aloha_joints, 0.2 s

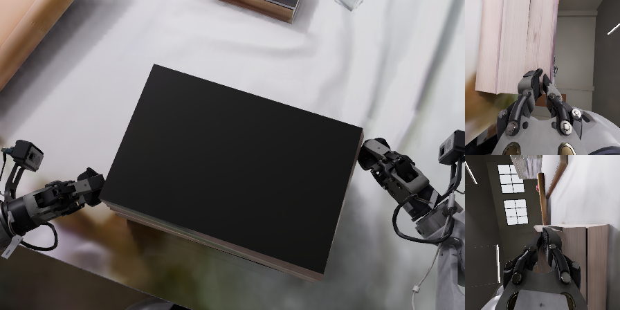R joints -68 -58 75 -84 27 5 46, 519 -143 165, 57 81 -14, -8 -12 -99, 0. L joints 134 -7 -81 -110 -51 -49 -7, 302 270 162, 71 -69 -11, 8 -8 99, 0. Camera 247 10 877, 24 8 -97, 33 -94 0
[2.337, -0.114, -1.412, -1.921, -0.888, -0.858, -0.116, 0.00, -1.189, -1.008, 1.307, -1.460, 0.475, 0.093, 0.800, 0.00]

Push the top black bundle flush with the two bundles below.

[2.349, -0.106, -1.417, -1.929, -0.883, -0.865, -0.120, 0.00, -1.187, -1.017, 1.301, -1.465, 0.477, 0.089, 0.804, 0.00]
